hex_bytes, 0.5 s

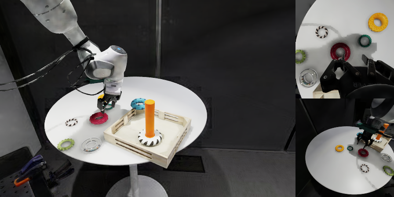R -214 480 775, -28 94 19, 58 1 82, 70. Camera 528, 0 48 88, 100 1 0

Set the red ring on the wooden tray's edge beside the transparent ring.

8097F97FD80080080034F
